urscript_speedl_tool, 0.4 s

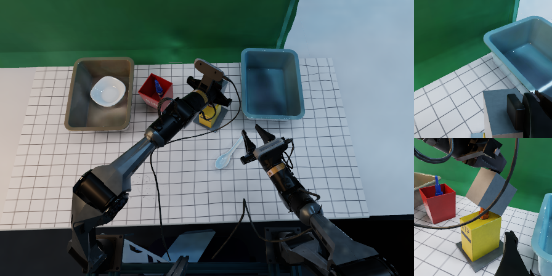R 142 688 260, -44 13 89, 90 0 44, 39. L 46 657 411, 48 51 72, 83 0 -55, 2. Camera 878, 1 94 33, 100 -1 0

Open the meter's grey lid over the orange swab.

speedl(in_tool([0.000, 0.000, 0.000, 0.00, 0.00, 0.00]), a=5) # right
rq_move(153) # right
speedl(in_tool([0.027, -0.006, 0.079, -0.04, 0.11, 0.02]), a=5) # left
rq_move(249) # left
